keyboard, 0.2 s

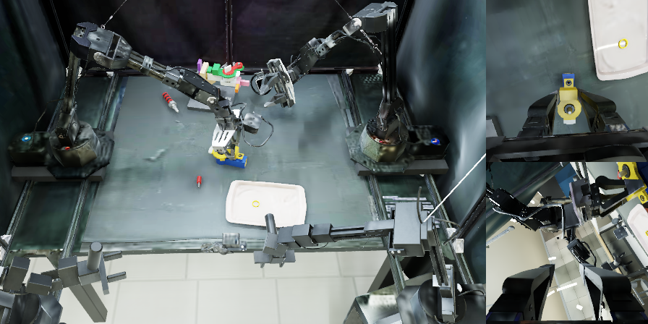R 71 817 943, -60 -6 -80, 37 86 -34, 31. L -23 958 865, 29 95 -8, -27 0 -96, 35. Camera 1017, 0 76 65, 100 0 0

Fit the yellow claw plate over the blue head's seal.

L> a1 w1 z18
